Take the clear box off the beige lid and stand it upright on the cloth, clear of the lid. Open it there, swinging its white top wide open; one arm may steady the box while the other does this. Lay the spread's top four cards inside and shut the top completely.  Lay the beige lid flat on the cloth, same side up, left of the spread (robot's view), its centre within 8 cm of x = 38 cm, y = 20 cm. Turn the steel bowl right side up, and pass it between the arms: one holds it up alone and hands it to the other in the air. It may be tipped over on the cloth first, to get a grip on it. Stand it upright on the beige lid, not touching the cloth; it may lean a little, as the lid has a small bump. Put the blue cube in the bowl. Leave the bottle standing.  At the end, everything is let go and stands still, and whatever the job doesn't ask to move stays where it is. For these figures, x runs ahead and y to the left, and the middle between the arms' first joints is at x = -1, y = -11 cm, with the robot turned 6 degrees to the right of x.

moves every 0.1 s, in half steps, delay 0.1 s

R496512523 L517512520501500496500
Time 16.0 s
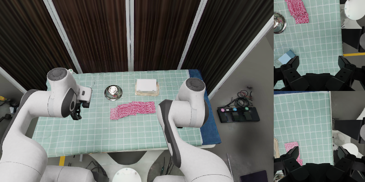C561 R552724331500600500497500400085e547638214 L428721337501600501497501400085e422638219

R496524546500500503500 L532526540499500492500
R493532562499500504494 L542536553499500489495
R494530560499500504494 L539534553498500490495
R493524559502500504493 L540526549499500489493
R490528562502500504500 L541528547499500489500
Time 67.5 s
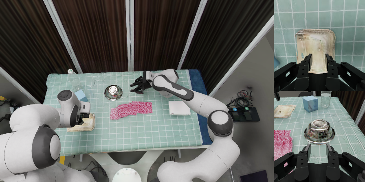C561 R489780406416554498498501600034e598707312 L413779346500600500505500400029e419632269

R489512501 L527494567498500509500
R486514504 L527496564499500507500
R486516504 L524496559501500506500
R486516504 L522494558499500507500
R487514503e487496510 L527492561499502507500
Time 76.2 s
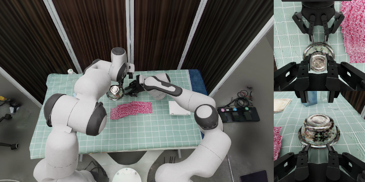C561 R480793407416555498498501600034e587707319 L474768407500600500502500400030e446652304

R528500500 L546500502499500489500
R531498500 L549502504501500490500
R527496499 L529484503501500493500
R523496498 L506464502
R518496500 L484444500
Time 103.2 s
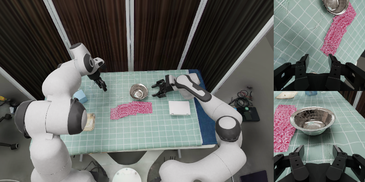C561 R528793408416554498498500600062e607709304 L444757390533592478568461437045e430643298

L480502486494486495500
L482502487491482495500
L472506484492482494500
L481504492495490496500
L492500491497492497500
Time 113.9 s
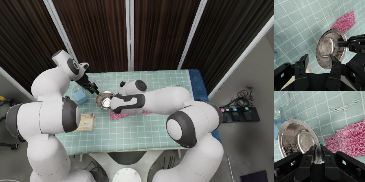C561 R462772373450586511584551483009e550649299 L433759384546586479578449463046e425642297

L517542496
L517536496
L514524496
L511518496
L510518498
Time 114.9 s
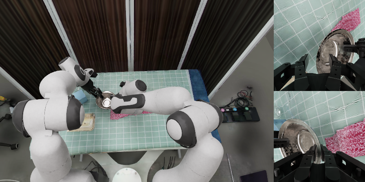C561 R462772373450586511584551483009e550649299 L438770382546586479578449464044e427645300

L506512499500500500493
L504508501500500500484
L503502500500500500484
L503502500500500500470
L502502501500500500480
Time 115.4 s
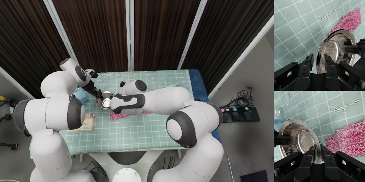C561 R462772373450586511584551483009e550649299 L439772381547586479578449464021e428645301

L502502501500500500483
L499502502500500500491
L499502502500500500491
L499502502500500500491
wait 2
R499498502500502500514
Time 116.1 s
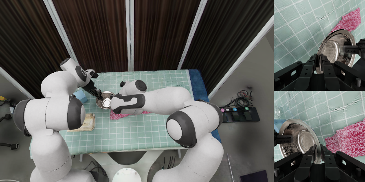C561 R462772373450586511584551483009e550649299 L439772381547586479578449464009e428645301

R499498502500502500511
R500496500500500500527
R503496500498500499519 L503498497
R517476496498500499515 L505502497
R528456495500500500509 L501510498
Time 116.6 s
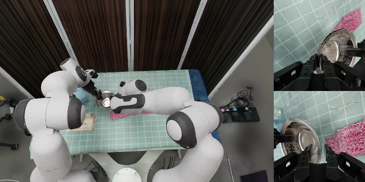C561 R463771373450586511584551482031e550648298 L439773382547586479578449464009e427646301

R536446491 L480512483500504500491
R536452491 L459508471500508500491
R538462492497500495512 L444500458500510500491
R542468491496500489512 L446496458500512500491
R545472490497502485522 L451498459500512500491
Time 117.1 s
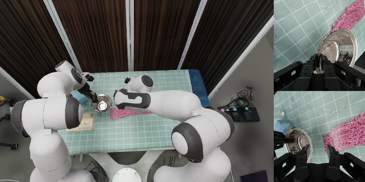C561 R472759372453587510586548482043e552641286 L431775376545586476575449459009e425645301

R545476490497502485513 L448500459500512500491
R548478493496500486524 L445500460500512500491
R546476494496500486516 L448500459499512502491
R548476496496500486525 L451502465499512502491
R546476492497500485518 L452504467500512500491
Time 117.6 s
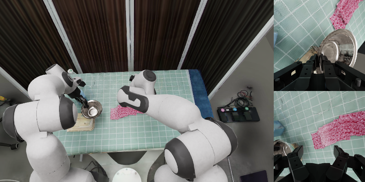C561 R484753370464593508591536481071e546635274 L417775366542586471571449451009e422643298

R528486497499500492510 L445508470500512500491
R510496501 L440512468500512500491
R497504500 L441518474500512500491
L440520478500512500491
L442522483499512502491
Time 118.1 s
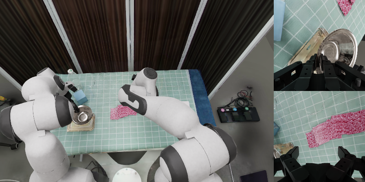C561 R488750369469595507593531481085e543634268 L402778358539586467565449443009e418644299

L445524485499512502491
L466528490500508500491
L484532494
L498534499
L502536501
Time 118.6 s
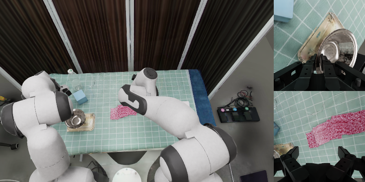C561 R488750369469595507593532481085e543634269 L393785355536586464561449439009e416648304

L502528501
L499518502
L499506502500500500514
hold
L502502501500500500521
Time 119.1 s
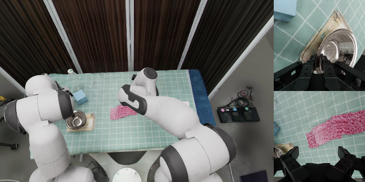C561 R488750369469595507593532481085e543634269 L393790356536586465561449439013e416650307

L503500500500500500513
L489476509500500500506
L479450519
L477438525500504500500
L484446523500508500500
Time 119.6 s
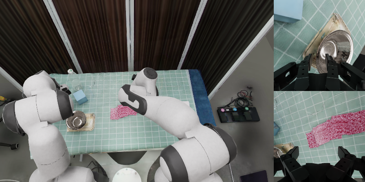C561 R488750369469595507593532481085e543634269 L390784359536586465561450439030e415649306

L497474516506522502500
L501484514510532503500
L508488512512534505500
L508488512513534503500
L507488514513534503500
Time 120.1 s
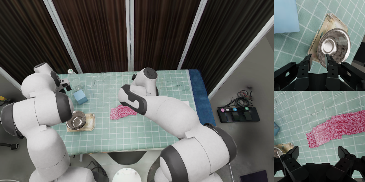C561 R488750369469595507593532481085e543634269 L390777364526590464545456422030e417646302

L505488512513534503500
L507486514513534503500
L508488512512532502500
L508488512510532503500
L507490514512534505500
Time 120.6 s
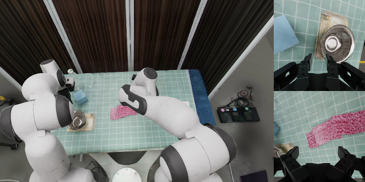C561 R488750369469595507593532481085e543634269 L392774368514594469518466408030e419643298

L507490514515534504500
L508490512513534503500
L505492512513534503500
L507492516513534503500
L508494515513534503500
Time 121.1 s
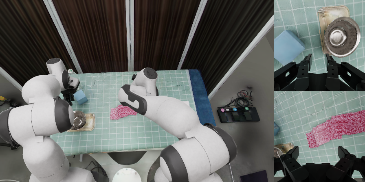C561 R488750369469595507593532481085e543634269 L393771373503597477488478403030e420641294

L508494515512534502500
L510494519513532503513
L510494522513532503513
L513496522513534503521
L513498522513534503512
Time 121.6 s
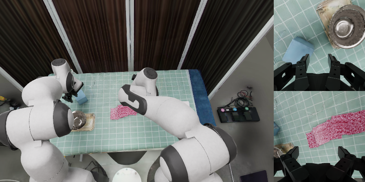C561 R488750369469595507593532481085e543634269 L396770379495599491455489411043e421639291

L512502523513534503521
L513502522513534503513
L512502520512530502521
L510500516509526502514
L505500512507520501510
